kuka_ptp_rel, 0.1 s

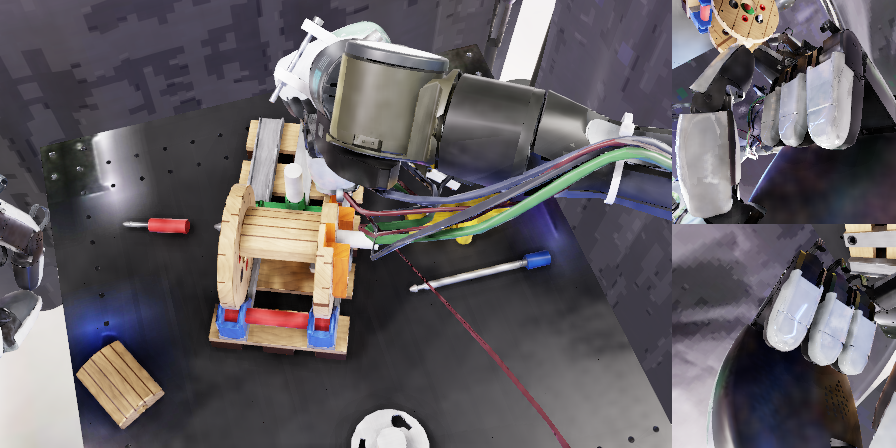R joints -4 -96 86 -46 -60 -3, 526 -31 118, -15 35 -92, -97 13 20, 0, tips 34 82 66, 33 57 71, 25 75 6, 39 75 -6, 52 74 -22. L joints 35 -36 62 33 -32 14, 456 212 182, 0 -64 -77, 91 -32 27, 0, tips 24 -80 64, 23 -53 66, 23 -72 9, 39 -70 -3, 56 -67 -12. Camera 171 74 698, 47 -14 -87, -29 -96 0

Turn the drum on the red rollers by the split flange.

R: PTP_REL {A1 0.25, A2 0.44, A3 -2.26, A4 -1.98, A5 -1.82, A6 1.86}
